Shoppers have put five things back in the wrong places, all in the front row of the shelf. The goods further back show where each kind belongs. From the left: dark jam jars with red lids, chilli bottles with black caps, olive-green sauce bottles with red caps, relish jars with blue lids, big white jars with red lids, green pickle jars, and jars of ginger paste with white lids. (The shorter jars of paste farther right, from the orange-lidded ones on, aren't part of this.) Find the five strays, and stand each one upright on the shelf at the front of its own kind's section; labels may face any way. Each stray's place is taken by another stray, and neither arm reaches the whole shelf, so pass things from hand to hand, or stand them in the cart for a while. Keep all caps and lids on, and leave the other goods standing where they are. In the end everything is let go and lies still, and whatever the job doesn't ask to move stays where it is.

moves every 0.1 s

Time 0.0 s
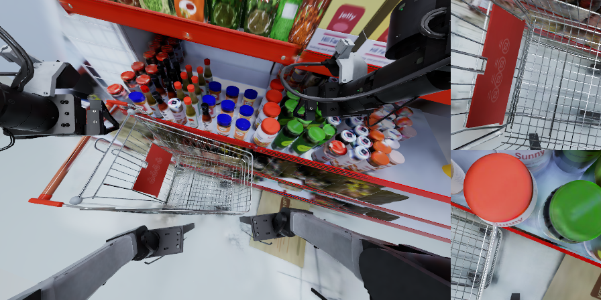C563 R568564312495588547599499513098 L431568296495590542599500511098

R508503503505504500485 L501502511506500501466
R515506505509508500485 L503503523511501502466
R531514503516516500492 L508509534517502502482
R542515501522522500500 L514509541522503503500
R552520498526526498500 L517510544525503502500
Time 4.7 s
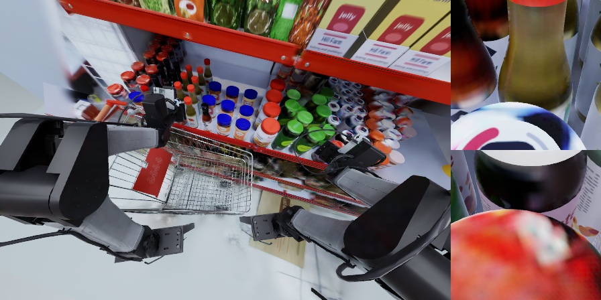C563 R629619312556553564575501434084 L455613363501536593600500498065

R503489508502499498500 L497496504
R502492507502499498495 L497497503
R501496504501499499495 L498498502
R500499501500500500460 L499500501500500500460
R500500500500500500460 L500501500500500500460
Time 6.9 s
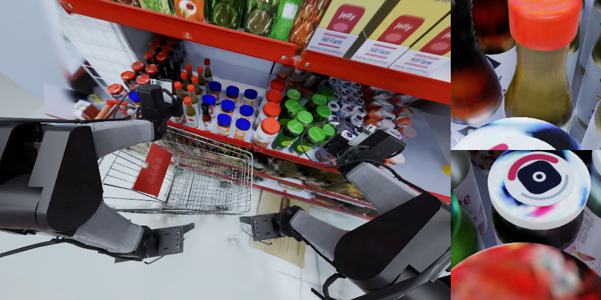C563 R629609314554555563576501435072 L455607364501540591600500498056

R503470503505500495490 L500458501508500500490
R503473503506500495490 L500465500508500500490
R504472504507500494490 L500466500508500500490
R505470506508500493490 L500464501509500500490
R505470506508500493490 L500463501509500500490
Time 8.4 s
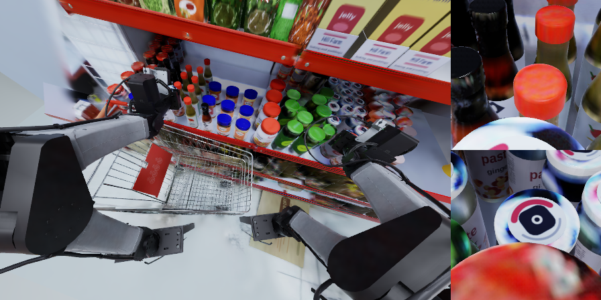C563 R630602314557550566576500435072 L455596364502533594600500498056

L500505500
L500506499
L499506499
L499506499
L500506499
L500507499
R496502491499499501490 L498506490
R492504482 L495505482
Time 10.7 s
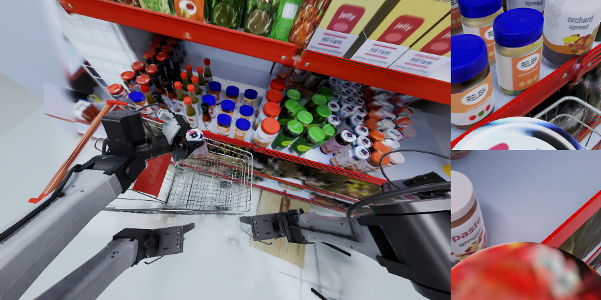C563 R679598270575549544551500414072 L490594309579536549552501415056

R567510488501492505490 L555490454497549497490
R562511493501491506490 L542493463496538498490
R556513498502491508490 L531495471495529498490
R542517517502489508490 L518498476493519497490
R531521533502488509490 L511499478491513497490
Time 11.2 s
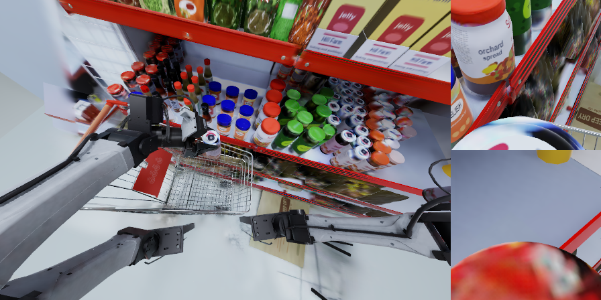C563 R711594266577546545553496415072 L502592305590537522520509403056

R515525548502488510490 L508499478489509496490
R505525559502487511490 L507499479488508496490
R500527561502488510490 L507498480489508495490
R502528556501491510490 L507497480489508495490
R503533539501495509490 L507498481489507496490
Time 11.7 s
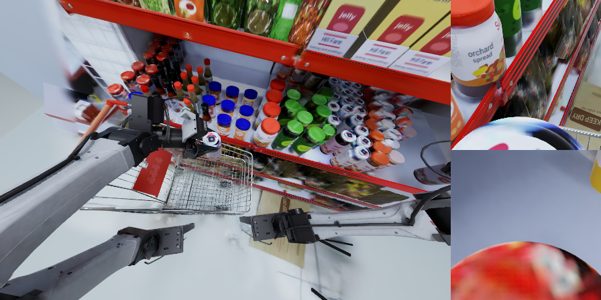C563 R718597288570545555563496423072 L503591303591536519517508402056

R503539524500497508490 L505499484490506497490
R499542509500499509490 L503501487491504498490
R499540500499500508490 L501503491492502499490
R499528497500501506490 L500504494494501499490
R497518498501500505490 L499503497497500500490
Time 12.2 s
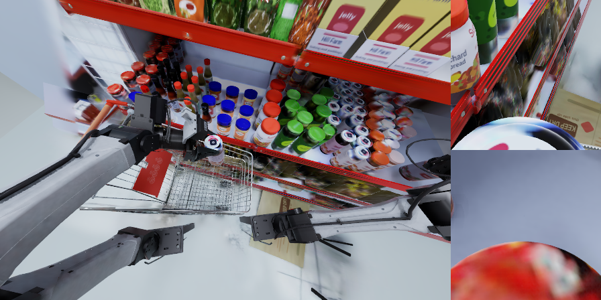C563 R719606293568549555564498423072 L504591300593535512513500401056

R496513499501499504490 L499502499
R495514500501498505490
R494515499501498505490
R493516499501498506490
R494516500501498506490
R494515500501498505490
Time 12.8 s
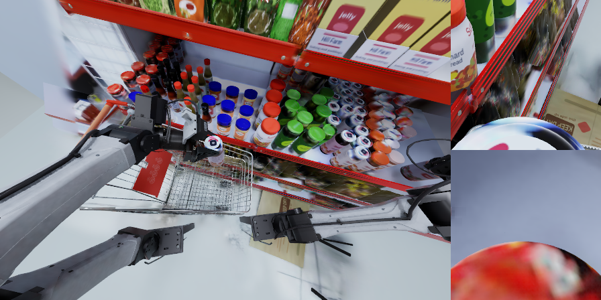C563 R720606292568549555564498423072 L504591299593535511512499401056

R494515500500498505490
R494512501500499505490
R495509501500499504490
R496506501
R497504501
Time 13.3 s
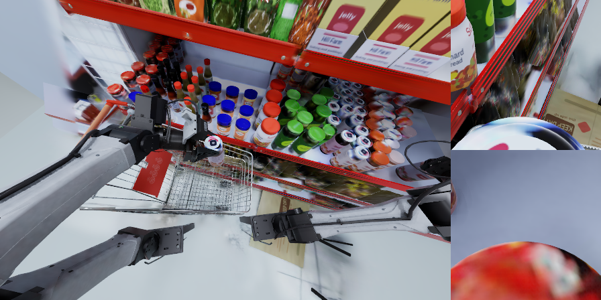C563 R719609293566551556565501424072 L504591299593535511512499401056

R498502500
hold
hold
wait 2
R501504500
R502509500500500498490
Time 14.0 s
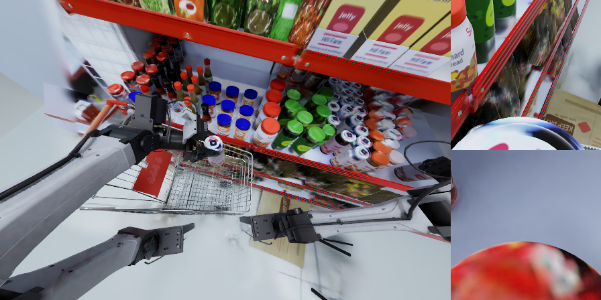C563 R718610292565552556565501424072 L504591299593535511512500401056

R501515501
R502519501
R503516501500500498490
R504510501
R499521499499501503490
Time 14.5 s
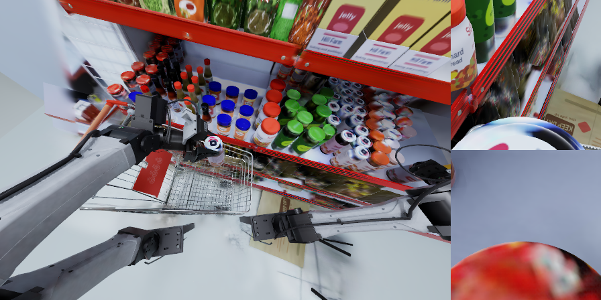C563 R717617292564553556565502424072 L504591299593535511512499401056

R491541496497502510490
R491540496497502510490
R490539496497502510490
R490539495496502511490
R490539495496502511490
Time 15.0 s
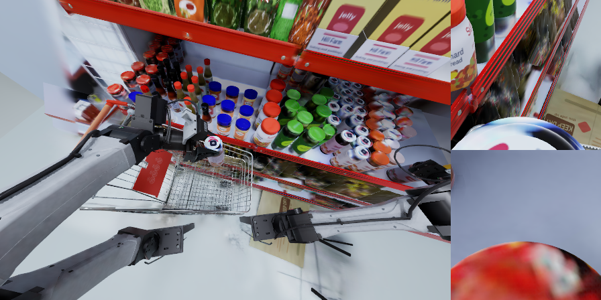C563 R717617292565552556565502424072 L504591299593535511512499401056

R490539495496502511490
R490539495496502511490
R497518498498501505520
R503498500500500499520
R503498499500501499518
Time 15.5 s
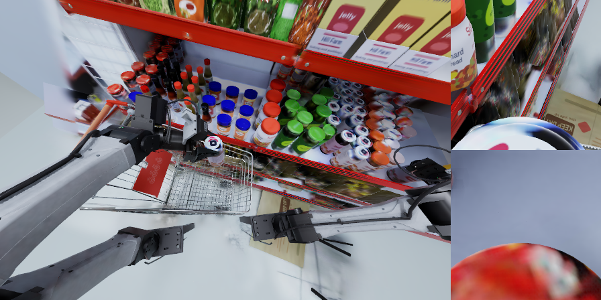C563 R718617293566550556565501424090 L504591299593535511512499401056

R502498499
hold
R499504499
R492500494499500503500
R486495489499499503500
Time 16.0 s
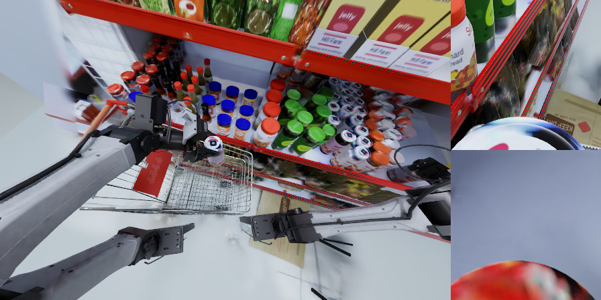C563 R719616293567549557565500424090 L504591299593535511512499401056

R472483480499499503500
R460468471499498502500
R446453472499495498500
R438446479500492495500
R422459495500487495500
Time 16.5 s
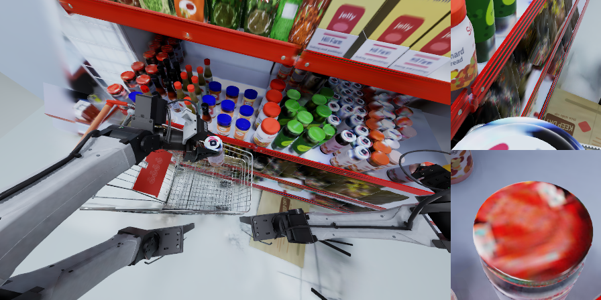C563 R702606282564550558566502425090 L504591299593535512513499401056

R413475506501483497500
R406487513501480499500
R405489515501479499500
R404488516501479498500
R401488516501478499500
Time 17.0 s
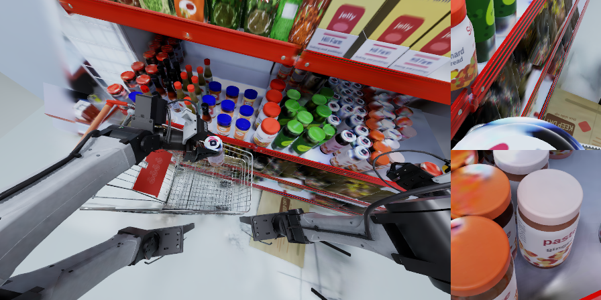C563 R667600285552547571580501440090 L504591299593535512513499401056

R399491515502477501500
R398495514502477502500
R397499514501476504500
R395501514501475505500
R394501512501473506500
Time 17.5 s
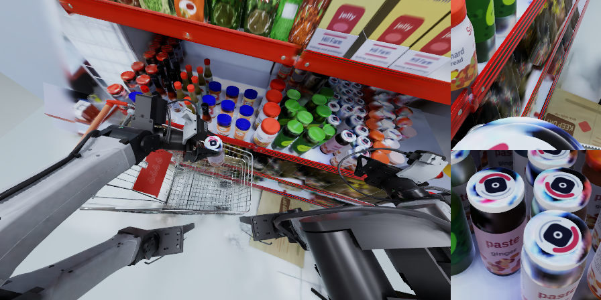C563 R631593290533543584593498464090 L504591299593535512513500401056

R393502510501472507500
R393503509501469507500
R392504508500467508500
R392504507500462508500
R393503505500458507500
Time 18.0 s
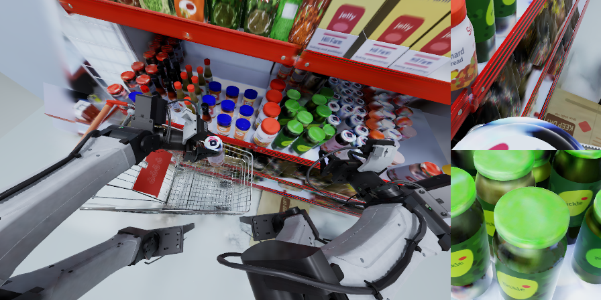C563 R594589296497540592600496505090 L504591299593535512513500401056

R397501503500454507500
R402496502501451505500
R411491500502450504500
R418491498501449504500
R424492496501450504500
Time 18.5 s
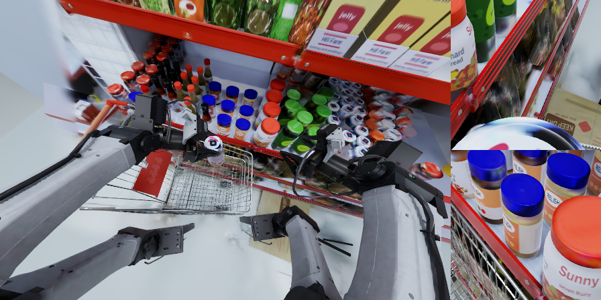C563 R559588300440539570575497566090 L504591299593535512513500401056

R426491494501450504500
R428490491500450504500
R430488490500450505500
R433487490499453505500
R436488489497456505500
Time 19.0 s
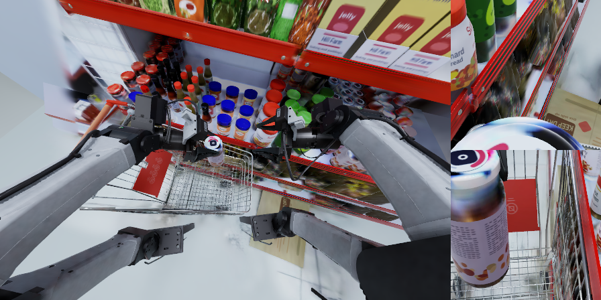C563 R531586304409538515515497599090 L504591299593535512513500401056

R451489488496468505500
R465490489495477504500
R483492486494489504500
R493492486493495503500
R497493485493498503500
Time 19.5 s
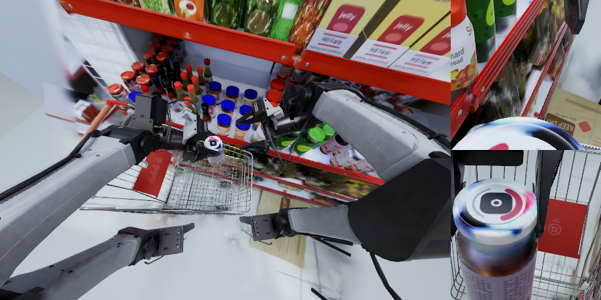C563 R520585305408538493490494599090 L504591299593535512513500401056

R498493485492498503500
R498493486492498503500
R497493487492499503500
R498495489493499502500
R498496491494500501500
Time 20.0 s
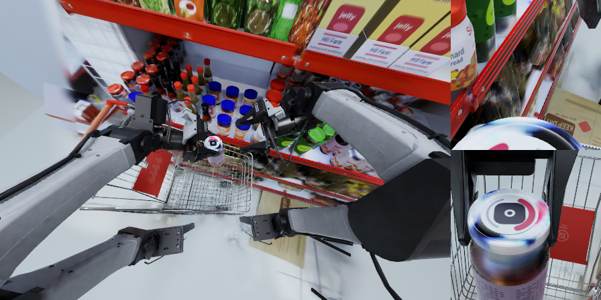C563 R520584302407535491489497599090 L504591299593535512513500401056

R499498493495500501500
R500499495496500500500
R500499497
hold
hold
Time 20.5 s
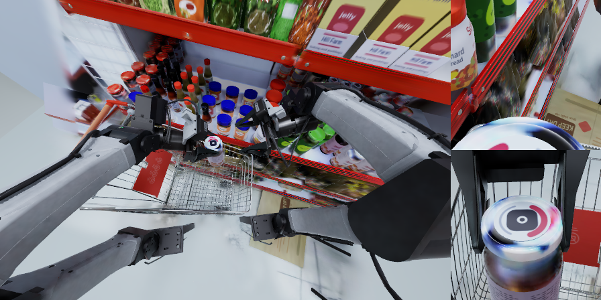C563 R520583301407534489489501599090 L504591299593535512513500401056

hold
hold
R497507503502501500500
R493514505503501500500
R489522504
R488524503503501500500
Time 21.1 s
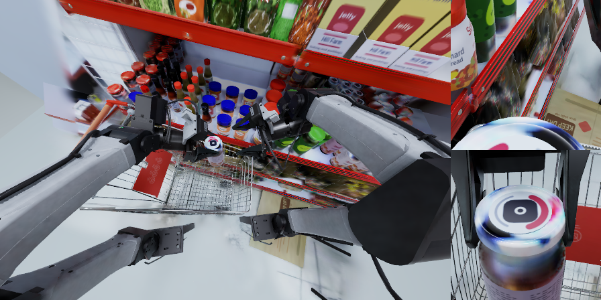C563 R517588301407535488488502599090 L504591299593535512513500401056

R487523503504502500500
R488522504504502501500
R488520504504502501500
R488518505504502501500
R487515505504502501500
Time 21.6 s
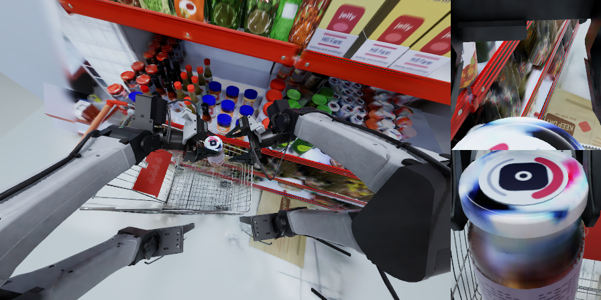C563 R512597299407535488489503599090 L504591299593535512513500401056

R487512504504502501500
R487509505504502501500
R488507505504502500500
R488506505504502500500
R488505505505502500500
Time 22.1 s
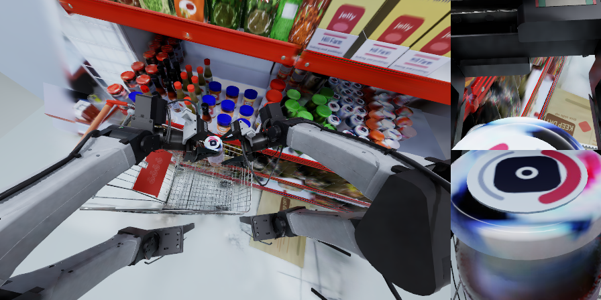C563 R507601298407533487488505599090 L504591299593535512513500401056

R488506505505502499500
R488505506505503499500
R487505506505503499500
R487505506505503499500
R488505505505503499500
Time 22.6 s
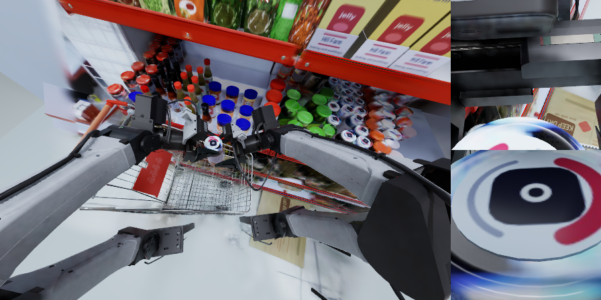C563 R502603297407534486487505599090 L504591299593535512513500401056

R489505504504502499500
R494504505504503499494
R497502506505503500494
R500502507505503500500
R500502506505502500500
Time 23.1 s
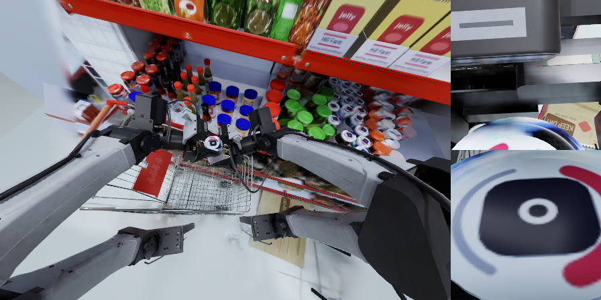C563 R499604296407534486488505599085 L504591299593535512513500401056

R500501506505502499500
R501501505505502499500
R501501504504502499494
R501501503503501500494
R500500502
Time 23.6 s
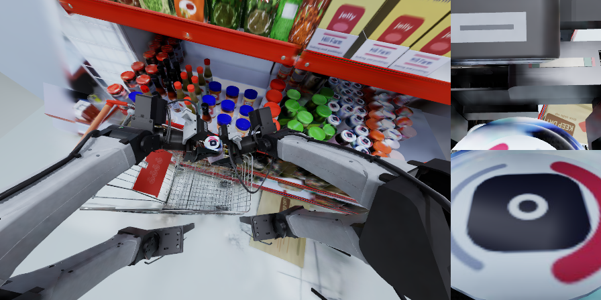C563 R499604298407535489489502599079 L504591299593535512513500401056

hold
hold
hold
R501500500499500500494
R500500500499500500494
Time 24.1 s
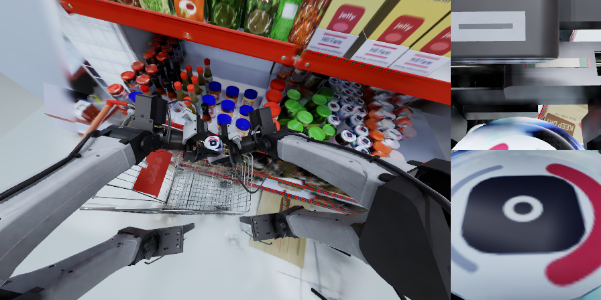C563 R499604298407535489489501599075 L504591299593535512513500401056

hold
hold
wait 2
R500500499500500500494
R500500499500500500494
hold
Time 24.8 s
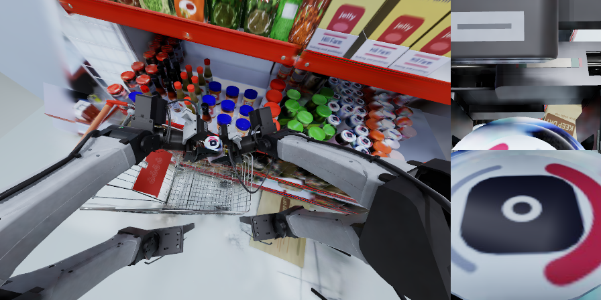C563 R499604298407535489489501599068 L504591299593535512513500401056

hold
hold
hold
R500500500500500500460
R500500500500500500460
R500500499500500500460
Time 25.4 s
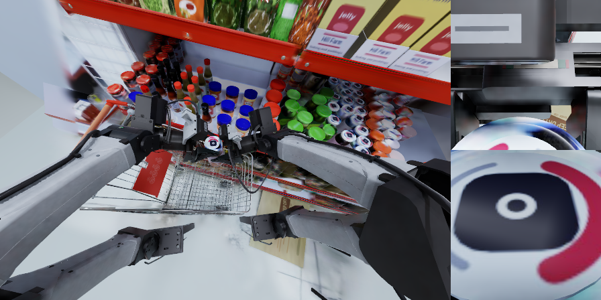C563 R499604298407535490489501599057 L504591299593535511513499401056

R500500499500500500460
R500500499500500500460
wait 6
R499493500502499502490 L499507500498499502490
R497487500503497505490 L497513500495498504490
R497487501503497505490 L497513500495498504490
R497487501503498505490 L497513499495498504490
R497487501503498505490 L498513499495498504490
R497488500503498505490 L498513499495498504490
R497487501503497505490 L497513500495498504490
R497487501503497505490 L497513500495497504490
R499494501501499502490 L499506500498499502526
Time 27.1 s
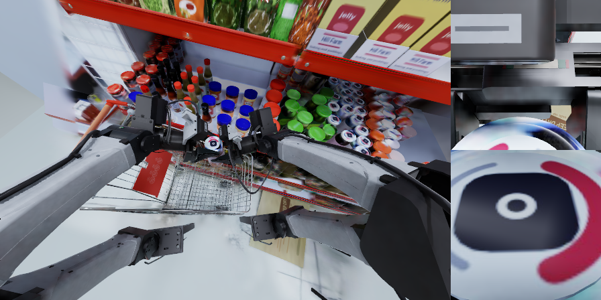C563 R499604298407535490490501599057 L504591299593535511512499401057

R500500501500500500490 L501499500500500500526
L500499501501500499523
hold
L495499497499501500500
L491500492497502500500
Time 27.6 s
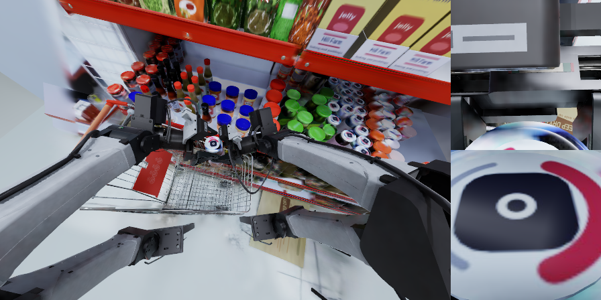C563 R500604298407535490490501599057 L504591300593535512512501401081

R509500501499504500490 L485498491496502500500
R518499502499508499490 L483494490497502499500
R539498501498518499490 L481490489497503499500
R555494503499527499490 L479490487497503498500
R570494502499537499490 L478489487497503498500
